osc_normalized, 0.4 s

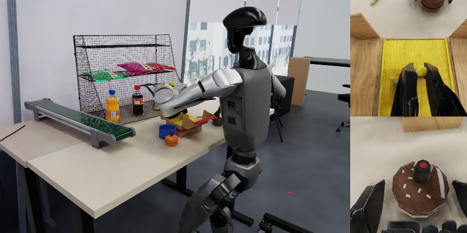R 183 -173 22, 23 84 -50, 96 -27 0, 70. L 257 1 96, -12 -77 -63, -99 16 0, 10. Camera -401 902 443, 59 -75 -32, -78 -62 1

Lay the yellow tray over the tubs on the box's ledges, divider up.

[-0.001, 0.003, -0.002, 0.000, -0.001, -0.001, -0.71, 0.000, 0.000, 0.000, 0.000, 0.000, 0.000, 1.00]
